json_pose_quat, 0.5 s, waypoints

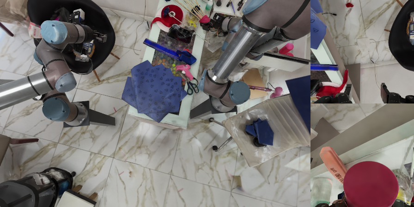R 548 -423 56, 63 48 -61, -60 80 1, 58. L 368 219 265, 50 -29 -82, 50 86 0, 53. Camera -165 -27 1014, 18 -1 -98, -9 -100 -1
{"right": {"position": [0.548, -0.423, 0.056], "rotation": [0.415, -0.283, 0.853, 0.144], "gripper": 0.058}, "left": {"position": [0.368, 0.219, 0.265], "rotation": [0.292, 0.249, 0.920, -0.079], "gripper": 0.053}}

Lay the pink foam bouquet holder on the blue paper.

{"right": {"position": [0.549, -0.424, 0.175], "rotation": [0.517, -0.264, 0.795, 0.175], "gripper": 0.018}}
